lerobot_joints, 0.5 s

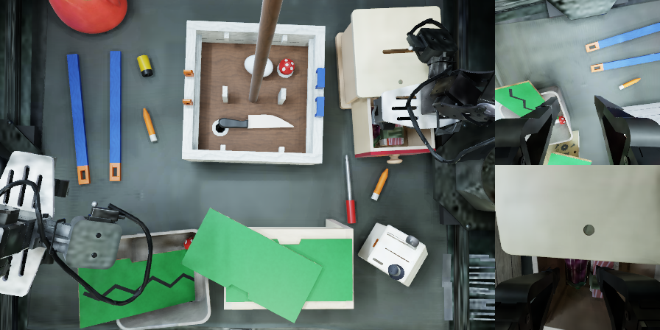R joints -31 -23 55 5 45 55, 103 -258 77, 6 19 -98, 6 -98 -19, 39. L joints -13 -22 26 -1 85 -4, -50 243 208, 0 0 -100, 98 -17 0, 42. Camera -2 3 701, 3 -3 -100, 0 -100 3
{"right_j1.pos": -30.9, "right_j2.pos": -22.9, "right_j3.pos": 54.7, "right_j4.pos": 4.6, "right_j5.pos": 45.4, "right_j6.pos": 54.8, "right_grip.pos": 62, "left_j1.pos": -13.3, "left_j2.pos": -21.9, "left_j3.pos": 25.7, "left_j4.pos": -0.5, "left_j5.pos": 85.4, "left_j6.pos": -3.8, "left_grip.pos": 65}

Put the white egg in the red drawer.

{"right_j1.pos": -31.1, "right_j2.pos": -24.3, "right_j3.pos": 51.6, "right_j4.pos": 4.5, "right_j5.pos": 52.0, "right_j6.pos": 55.0, "right_grip.pos": 60, "left_j1.pos": -13.3, "left_j2.pos": -21.9, "left_j3.pos": 25.7, "left_j4.pos": -0.5, "left_j5.pos": 85.4, "left_j6.pos": -3.8, "left_grip.pos": 66}
